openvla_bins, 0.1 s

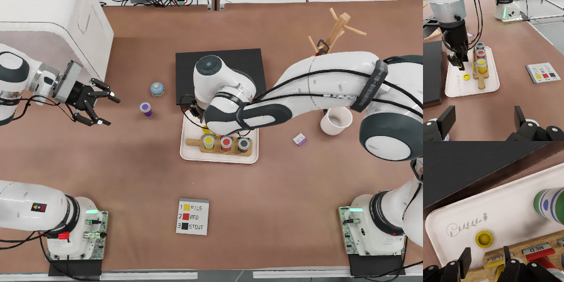R -12 -72 1050, 2 37 93, 94 32 -14, 48. L -312 -91 876, 77 41 50, -24 90 -36, 78. Camera 1037, -2 -35 -94

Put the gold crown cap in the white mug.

128 128 128 129 128 128 140 128 128 128 128 128 128 228
